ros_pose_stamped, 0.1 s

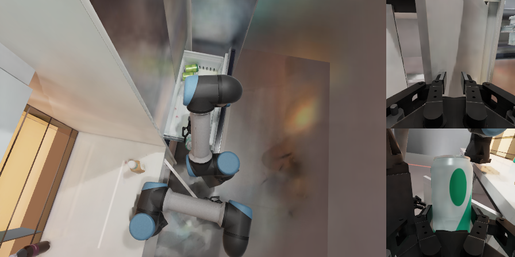R 238 -187 785, -67 69 -27, 69 72 12, 60. L -108 -64 516, 83 55 -7, 55 -83 0, 25. Camera -15 -25 2083, 24 -17 -96, -58 -81 0
right_pose: {position: {x: 0.2379, y: -0.1872, z: 0.7853}, orientation: {x: -0.263, y: -0.753, z: -0.268, w: 0.541}}
right_gripper: {position: 0.0604}
left_pose: {position: {x: -0.1082, y: -0.0643, z: 0.5157}, orientation: {x: -0.702, y: -0.211, z: -0.651, w: 0.197}}
left_gripper: {position: 0.0253}

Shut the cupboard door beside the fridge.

right_pose: {position: {x: 0.2022, y: -0.1497, z: 0.7908}, orientation: {x: -0.267, y: -0.709, z: -0.280, w: 0.590}}
right_gripper: {position: 0.0203}
left_pose: {position: {x: -0.1107, y: -0.0266, z: 0.5174}, orientation: {x: -0.698, y: -0.235, z: -0.642, w: 0.215}}
left_gripper: {position: 0.0257}
